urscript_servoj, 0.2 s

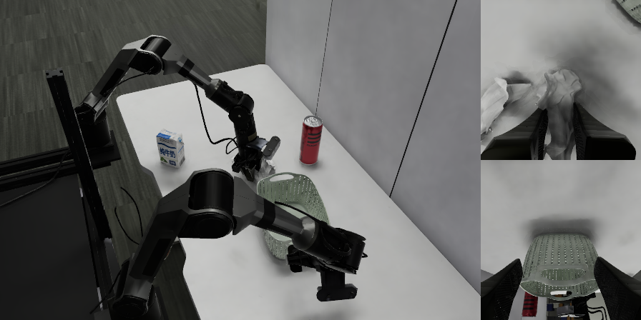R joints -21 116 -76 36 67 61, 376 -326 100, 12 55 -83, -98 19 -1, 79. L joints -35 130 -91 -1 45 23, 386 43 15, 10 -13 -99, -81 -59 0, 26. Camera 20 -824 912, 26 70 -67, 93 -36 0
servoj([-0.3678, 2.0216, -1.3318, 0.6350, 1.1655, 1.0693]) # right
rq_move(52) # right
servoj([-0.6036, 2.2615, -1.5889, -0.0256, 0.7858, 0.3977]) # left
rq_move(187) # left

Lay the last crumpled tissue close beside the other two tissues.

servoj([-0.6018, 2.2591, -1.5887, -0.0310, 0.7819, 0.3999]) # left
rq_move(144) # left
